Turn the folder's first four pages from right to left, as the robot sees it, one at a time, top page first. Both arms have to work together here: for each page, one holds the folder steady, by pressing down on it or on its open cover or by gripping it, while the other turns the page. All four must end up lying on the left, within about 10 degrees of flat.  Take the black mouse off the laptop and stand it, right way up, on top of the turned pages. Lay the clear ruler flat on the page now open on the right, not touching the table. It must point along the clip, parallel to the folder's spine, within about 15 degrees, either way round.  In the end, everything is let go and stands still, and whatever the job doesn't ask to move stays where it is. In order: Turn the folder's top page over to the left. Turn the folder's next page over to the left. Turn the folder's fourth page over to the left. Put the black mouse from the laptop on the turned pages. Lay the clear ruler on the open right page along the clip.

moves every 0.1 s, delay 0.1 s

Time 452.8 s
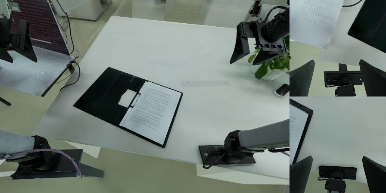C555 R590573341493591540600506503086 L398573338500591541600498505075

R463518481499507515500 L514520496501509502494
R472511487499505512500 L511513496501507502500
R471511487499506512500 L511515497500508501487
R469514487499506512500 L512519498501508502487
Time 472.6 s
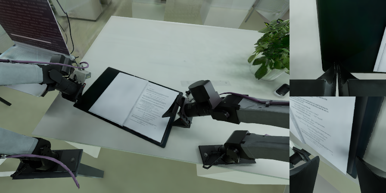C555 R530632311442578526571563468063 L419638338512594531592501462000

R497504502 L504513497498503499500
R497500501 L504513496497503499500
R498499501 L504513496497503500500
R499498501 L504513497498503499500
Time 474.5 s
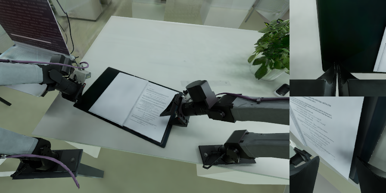C555 R527633313440576526569565469063 L419638338512594531592501462000

R496497502500500503500 L504513496497503500500
R495493503502500503500 L504513496497503499500
R495489504503500504500 L504513497498503499500
R496485504504500505500 L504513497498503499500
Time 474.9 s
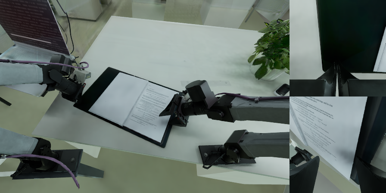C555 R527633313439575526568566469063 L419638338512594531592501462000

R490474507507499510500 L504513496497503499500
R486466510509499513500 L504513496497503499500
R481461509506500512500 L504513497498503499500
R478460507501500508500 L504513497498503499500
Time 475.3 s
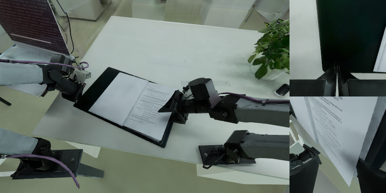C555 R524626315433568531562574474063 L419638338512594531592501462000

R478464506499500506500 L504513496497503499500
R475463510501500506500 L504513496497503500500
R473467512501501505500 L504513497498503499500
R471468514501501504500 L504513497498503499500
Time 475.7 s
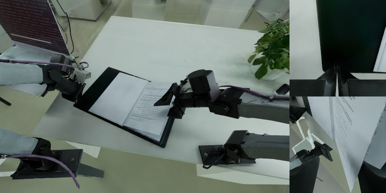C555 R517615317429563531557578474063 L419638338512594531592501462000

R470470516502501505500 L504513496497503499500
R469471517502501505500 L504513496497503499500
R471473516502501505500 L504513497498503499500
R469471518503502506500 L504513497498503500500
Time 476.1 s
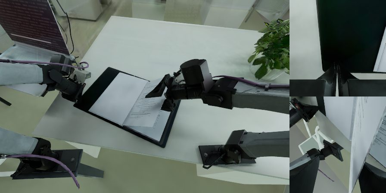C555 R508606321426559531554581475063 L419638338512594531592501462000

R467469519504502507500 L504513496497503499500
R468472518504502506500 L504513496497503499500
R467472518504501506500 L504513497498503499500
R466472519504501506500 L504513497498503499500
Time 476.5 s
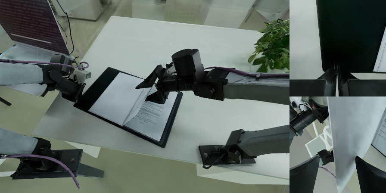C555 R498598325422554533549584477063 L419638338512594531592501462000

R464471520504501507500 L504513496497503499500
R461478521504502506500 L504513496497503499500
R459487521503502506500 L504513497497503499500
R469495517502502504500 L504513497498503500500
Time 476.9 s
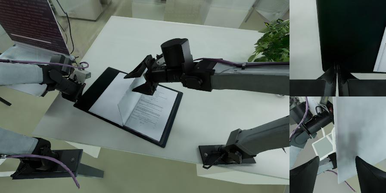C555 R486591331419547534543588480063 L419638338512594531592501462000

R470502517502502503500 L504513497498503500500
R466504519503501505500 L504513496497503499500
R470502516503501504500 L504513496497503499500
R496510503499501499500 L504513497497503499500
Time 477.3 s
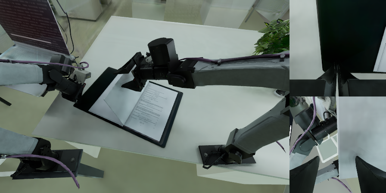C555 R476592336417542536538591482063 L419638338512594531592501462000

R518510494498501495500 L504513497497503499500
R528512489498501494500 L504513497498503499500
R537515485498501493500 L504512497498503499500
R539515485499500492500 L504513496497503500500
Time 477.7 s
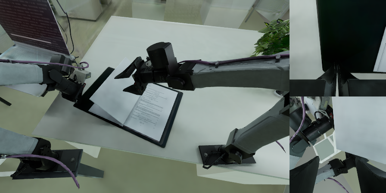C555 R479596333419548534543588479063 L419638338512594531592501462000

R539516487499500492500 L504513496497503499500
R539516486499500492500 L504513497497503499500
R540518485498500492500 L504513497498503499500
R538518485498499492500 L504513497498503499500
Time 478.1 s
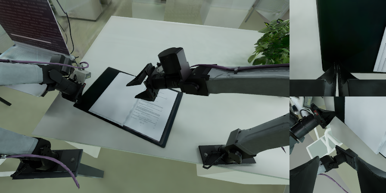C555 R492601328424556533550583475063 L419638338512594531592501462000

R538518485498499492500 L504513496497503499500
R538519483498498491500 L504513496497503500500
R537518483498498492500 L504513497497503500500
R537518484499498492500 L504513497498503499500
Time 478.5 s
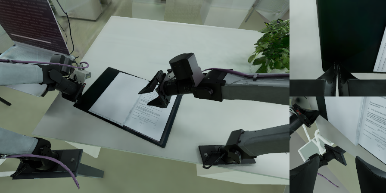C555 R504606323430564531558576471063 L419638338512594531592501462000

R538520483498498492500 L504513497497503499500
R537521483498498492500 L504513496497503500500
R535524483498498492500 L504513497498503499500
R534528484498498493500 L504513497497503499500
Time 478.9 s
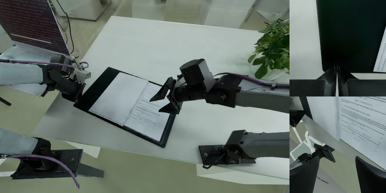C555 R516612318436571529564570468063 L419638338512594531592501462000

R532529484498498493500 L504513496497503499500
R526532487498498494500 L504513496497503499500
R518531490498497495500 L504513497498503499500
R514530492499497496500 L504513497498503499500
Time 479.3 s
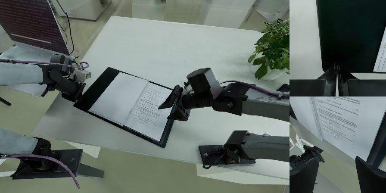C555 R525620314441576527568565467063 L419638338512594531592501462000

R510526494499498498500 L504513496497503500500
R510525494499498497500 L504513496497503499500
R509521495498498497500 L504513497497503499500
R506518496498499498500 L504513496497503500500
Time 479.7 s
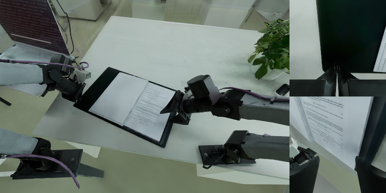C555 R527626312442577527570564467063 L419638338512594531592501462000

R504516497 L504513497497503499500
R504517496 L504513497497503499500
R505517496 L504512497498503499500
R503515497 L504513496497503499500
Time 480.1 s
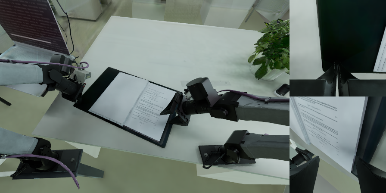C555 R527629313442577527570564468063 L419638338512594531592501462000

R501514498 L504513496497503500500
R502512498 L504513497497503499500
R503510496 L504513497497503499500
R504509496 L504513497497503499500
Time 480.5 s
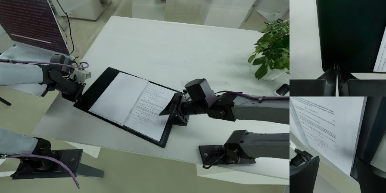C555 R527631313442577527570564467063 L419638338512594531592501462000

R504508496 L504513496497503499500
R504508497 L504513497497503500500
R504508497 L504513497497503499500
R503506497 L504513496497503499500
R502503498 L504513496497503499500
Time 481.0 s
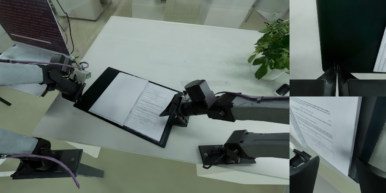C555 R528633312443578526570563467063 L419638338512594531592501462000

L504513497497503499500
L504513497497503500500
L504513496497503499500
L504513496497503499500
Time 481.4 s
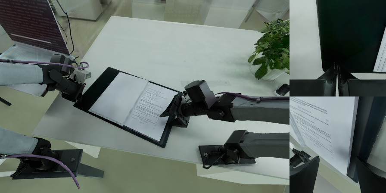C555 R528633312443578525571563467063 L419638338512594531592501462000

L504513496497503500500
R497502501500499501500 L504513496497503499500
R495503503 L504513497497503499500
R494503503499499502500 L504513496497503499500
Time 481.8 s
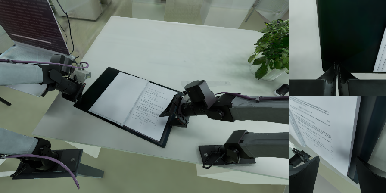C555 R527633313442577525570563468063 L419638338512594531592501462000

R493501503500499503500 L504513496497503500500
R495501502 L504513497497503499500
R497501500 L504513497497503499500
R498499500500500501500 L504512497497503499500
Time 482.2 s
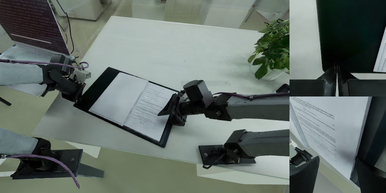C555 R525634314439575525569566469063 L419638338512594531592501462000

R498497500 L504513497497503500500
R497492501502500503500 L504513497497503499500
R496487502503500504500 L504513497497503499500
R491476506506500509500 L504513496497503500500
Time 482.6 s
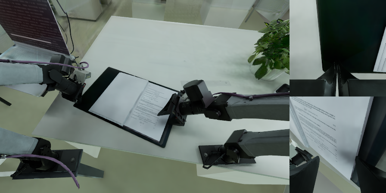C555 R525633314439575526568566469063 L419638338512594531592501462000

R486465509509500513500 L504513496497503500500
R481458508506500512500 L504513497497503499500
R479457504501501509500 L504513496497503499500
R480461505499502507500 L504513496497503500500
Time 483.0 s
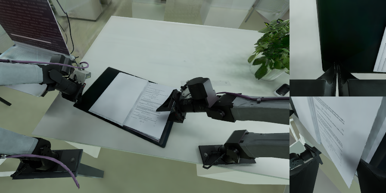C555 R522626316433567530562574474063 L419638338512594531592501462000

R472455511502501508500 L504513496497503500500
R468454514503501508500 L504513497497503499500
R467456516503502507500 L504513496497503499500
R467460516503502507500 L504513496497503499500
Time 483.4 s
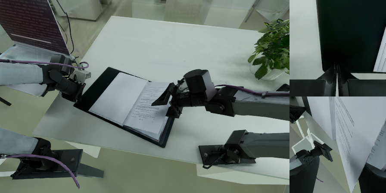C555 R515616318428563530558578475063 L419638338512594531592501462000

R466463517503503507500 L504513496497503499500
R469466516503502506500 L504512497498503500500
R467462518504503507500 L504513496497503499500
R465459519504503508500 L504513496497503499500
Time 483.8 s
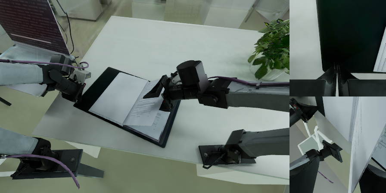C555 R506609322425559530554581476063 L419638338512594531592501462000

R466461518504502508500 L504513496497503499500
R465461518504502509500 L504513497497503499500
R464462518504502508500 L504513496497503499500
R462461518504502508500 L504513496497503499500
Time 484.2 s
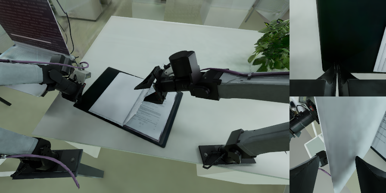C555 R496601326422554532549584478063 L419638338512594531592501462000

R459467520504503509500 L504513496497503499500
R456474521504503509500 L504513496497503499500
R468483515502503506500 L504513496497503499500
R471489513502502505500 L504513496497503499500
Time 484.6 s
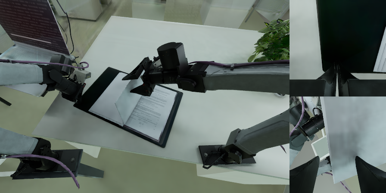C555 R485595332419547534543588481063 L419638338512594531592501462000

R471488514503502506500 L504513496497503499500
R469488514503502506500 L504512497497503500500
R476490510502502504500 L504513496497503499500
R486483505501502503500 L504513497497503499500
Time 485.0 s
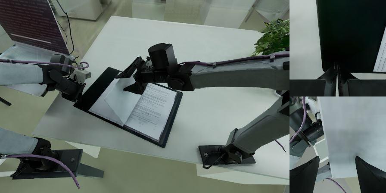C555 R478597336417545534541589482063 L419638338512594531592501462000

R492475503501502502500 L504513496497503500500
R495471501 L504513496497503499500
R497470501501502502500 L504512497497503499500
R497467500502502502500 L504513496497503499500
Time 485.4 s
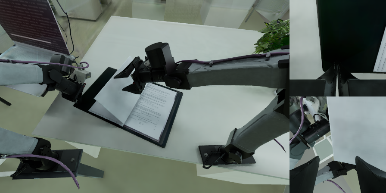C555 R477598336419548534543588480063 L419638338512594531592501462000

R497463500503502503500 L504513497497503499500
R498459501504502504500 L504513496497503500500
R498460500504501505500 L504513496497503499500
R497463500504501505500 L504512497497503499500
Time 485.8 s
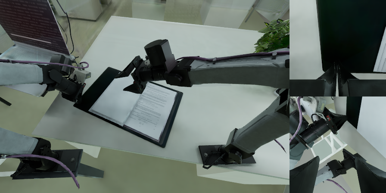C555 R478596335420551533546586478063 L419638338512594531592501462000

R496467501504501505500 L504513496497503499500
R496469501504501505500 L504513496497503499500
R496470501504501505500 L504513496497503499500
R496470501504501505500 L504513496497503500500
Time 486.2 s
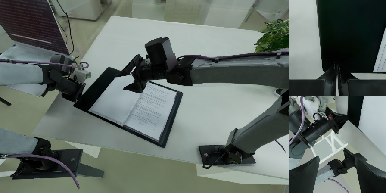C555 R478595335420551533546586478063 L419638338512594531592501462000

R496470501504501505500 L504513496497503499500
R496474501504501504500 L504513496497503499500
R497484500502501503500 L504513496497503500500
R499496499 L504513496497503499500
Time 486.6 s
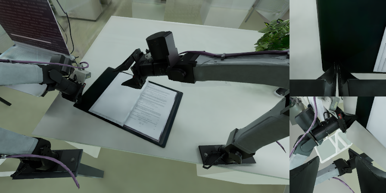C555 R477588336418546535542589481063 L419638338512594531592501462000

R500503500 L504513496497503499500
R500503500 L504513496497503499500
R500503500 L504513496497503499500
R500503499 L504513496497503499500
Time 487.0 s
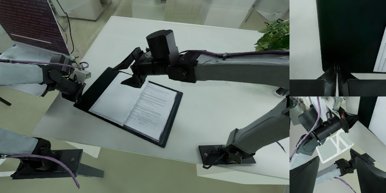C555 R477587336418545536541589481063 L419638338512594531592501462000

R500503499 L504513496497503499500
R500503499 L504513496497503500500
R500503500 L504513496497503499500
R500503500 L504513496497503499500
R500503500 L504513496497503499500
R500503500 L504513496497503499500
R514507505496503497500 L504498496497503500500
R528512509493507495500 L504484496497503499500
R536512512492509495500 L504473498498503499500
R541510514492510496500 L499460507504499499514
